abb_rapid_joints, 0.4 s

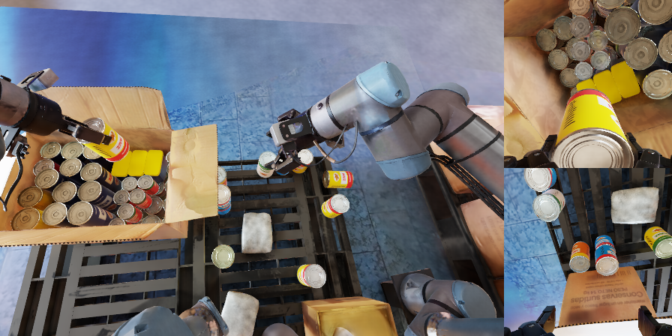R joints 120 -77 75 -111 -68 -40, 469 90 567, 12 51 -85, -97 26 2, 88. L joints -60 -95 -75 -100 69 66, 569 511 570, 18 -33 -93, 59 79 -16, 73. Camera 208 215 1102, 38 -13 -92, -17 -98 7
T_ROB_R: MoveAbsJ [120.0,-77.0,75.4,-110.7,-67.7,-39.9], vmax, fine, tool0;
T_ROB_R: g_MoveTo 87.6;
T_ROB_L: MoveAbsJ [-59.9,-95.5,-75.4,-99.7,68.8,65.6], vmax, fine, tool0;
T_ROB_L: g_MoveTo 73.0;

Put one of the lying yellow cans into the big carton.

T_ROB_R: MoveAbsJ [109.2,-84.6,89.0,-103.8,-73.8,-55.5], vmax, fine, tool0;
T_ROB_L: MoveAbsJ [-62.1,-94.4,-95.5,-72.0,76.8,59.4], vmax, fine, tool0;
T_ROB_L: g_MoveTo 32.9;
